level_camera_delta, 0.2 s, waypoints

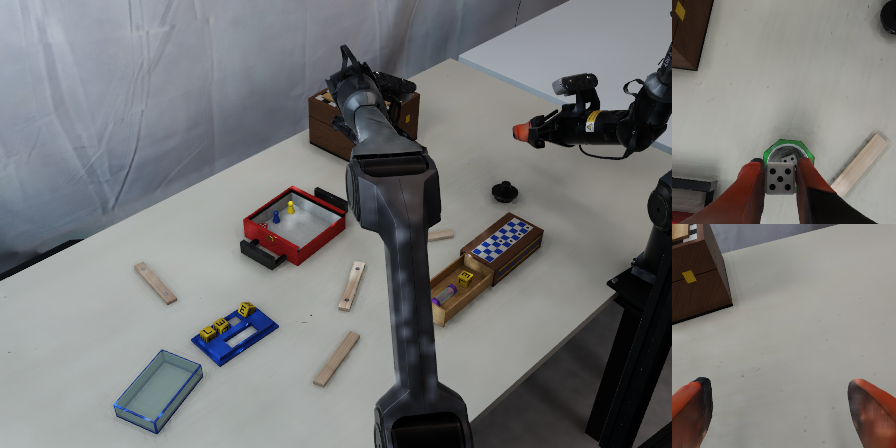R 359 764 1215, -56 45 69, 82 20 53, 71. L 84 728 1069, 27 85 45, 83 2 -55, 15. Camera 870, 0 63 78, 100 0 0

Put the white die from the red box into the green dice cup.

R500500500500500500501 L508530500496501500485
